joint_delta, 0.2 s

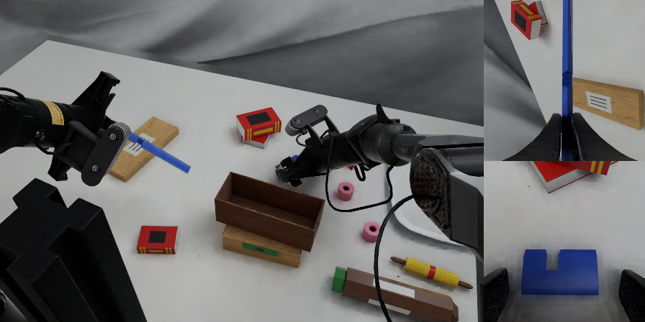R joints 23 137 -92 54 25 -77, 481 -7 18, 36 53 -77, 82 -57 -1, 82. L joints -5 59 -30 6 20 97, 282 248 200, 74 -11 -67, -60 35 -72, 7. Camera -100 -86 616, 66 23 -72, 32 -95 0

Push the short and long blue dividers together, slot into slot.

R507508495509495490495 L500500500500500500493
